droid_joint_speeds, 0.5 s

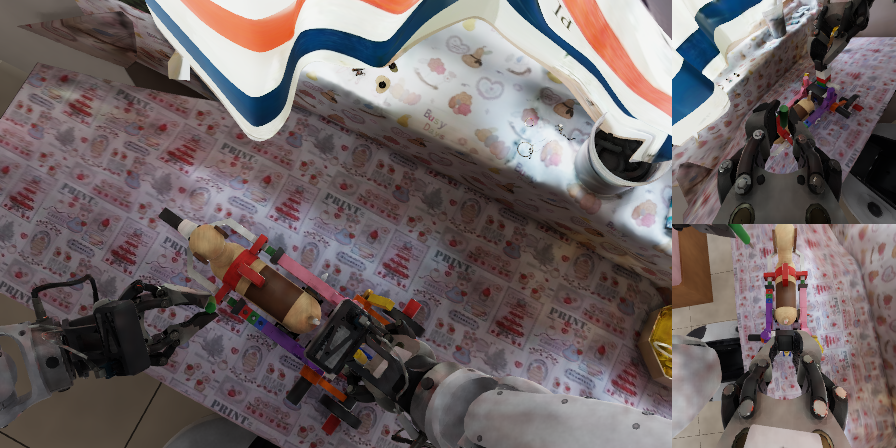R joints 33 -77 -55 -124 12 12 -10, 263 71 187, 10 72 -68, 99 -15 -1, 21. L joints -72 -8 144 -129 55 35 46, 220 225 215, 72 -65 -22, -69 -64 -34, 11. Camera 202 52 1030, 20 11 -97, 46 -89 0

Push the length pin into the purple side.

[0.00, 0.00, 0.00, 0.00, 0.00, 0.00, 0.00, 1.00, 0.03, 0.61, 0.02, 0.07, -0.21, 0.04, -0.08, 1.00]
